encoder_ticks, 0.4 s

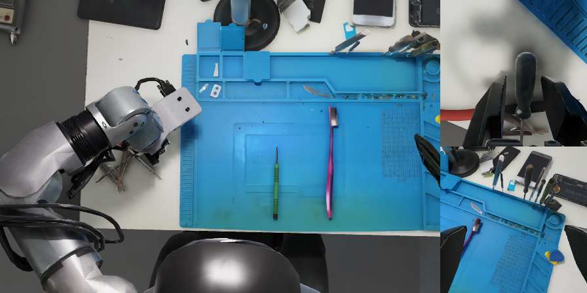R joints -9 -47 -48 -39 9 81 76, 240 -272 201, 73 34 -60, 40 -92 -4, 82. L joints -79 55 -78 -1 -95 77 17, 229 147 20, -2 2 -100, -78 -63 0, 31. Camera 154 10 865, 8 3 -100, 4 -100 -3
1948,1516,1501,1600,2149,2970,2911,82,1144,2673,1165,2039,968,2921,2242,31

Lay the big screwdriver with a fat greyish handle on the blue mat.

1948,1516,1501,1600,2149,2970,2911,82,1126,2671,1125,2044,962,2897,2233,0
